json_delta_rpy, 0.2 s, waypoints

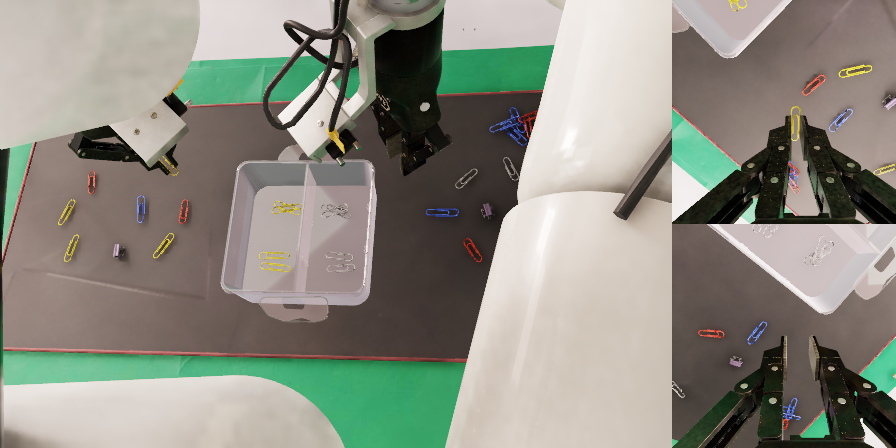R 446 -112 82, 0 11 -99, 80 60 7, 19. L 458 137 69, -1 -9 -100, -73 68 -5, 7. Camera 4 -205 865, 42 18 -89, 5 -98 -17

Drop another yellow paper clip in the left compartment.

{"right": {"position": {"x": 4.4, "y": -22.3, "z": -7.5}, "rotation": {"roll": -2.4, "pitch": 0.0, "yaw": 1.4}, "grip": 0.20}, "left": {"position": {"x": -7.6, "y": -34.2, "z": 13.5}, "rotation": {"roll": -2.8, "pitch": -0.7, "yaw": -3.9}, "grip": 0.00}}
